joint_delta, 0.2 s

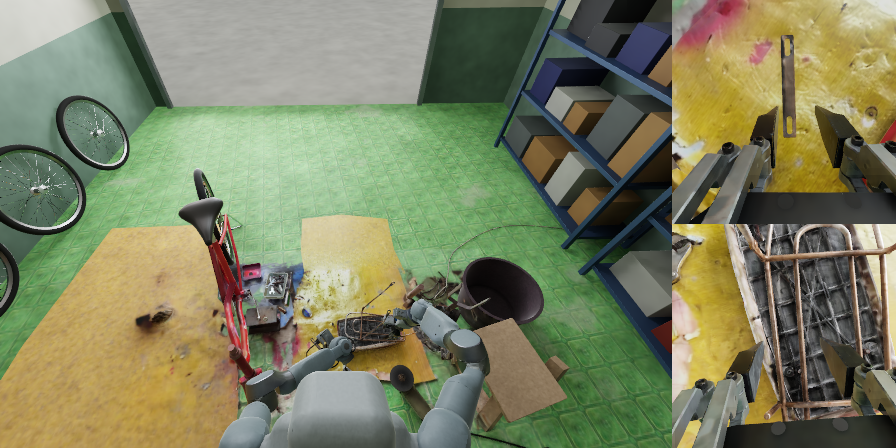R joints 1 55 -81 45 40 7 -47, 531 -232 106, 4 44 -90, 100 -10 0, 53. L joints 30 -82 41 -59 -102 -13 -71, 485 77 46, 33 29 -90, 67 -74 0, 32. Camera -42 2 1548, 67 0 -74, -1 -100 -1

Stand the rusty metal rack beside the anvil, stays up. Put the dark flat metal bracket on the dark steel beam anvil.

R484518501475501508505501 L498502496522495509521501
